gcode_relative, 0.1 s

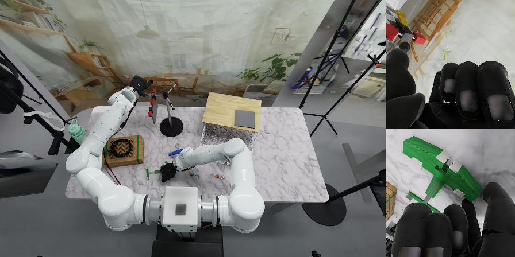R 282 126 17, -20 -3 -98, 17 -99 0, 24, tips 2 -126 192, 18 -149 188, 11 -119 113, 15 -111 103, 21 -115 96. L 677 253 389, 42 0 -91, 88 -24 41, 52, tips -44 124 204, -33 181 204, -11 118 119, -7 115 105, 2 117 92. Camera -141 -50 1289, 52 2 -85, 2 -100 -1

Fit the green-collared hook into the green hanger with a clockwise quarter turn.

T1 G91 G1 X-0.5 Y0.1 Z-0.1 A0.0 B0.0 C0.0 S27.3
T2 G91 G1 X0.0 Y0.0 Z0.0 A0.0 B0.0 C0.0 S51.7
